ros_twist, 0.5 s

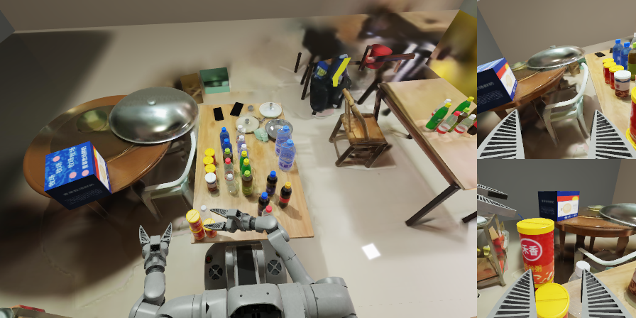R 447 169 178, 34 88 -34, 93 -36 0, 79. L 382 406 270, 90 23 -36, 13 -95 -27, 118. Camera -74 28 1301, 62 -3 -78, -7 -100 -3

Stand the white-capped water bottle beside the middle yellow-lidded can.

right_twist: {linear: {x: 0.074, y: -0.019, z: -0.019}, angular: {x: -0.09, y: 0.05, z: -0.14}}
right_gripper: {position: 0.060}
left_twist: {linear: {x: 0.000, y: 0.000, z: 0.000}, angular: {x: 0.00, y: 0.00, z: 0.00}}
left_gripper: {position: 0.118}
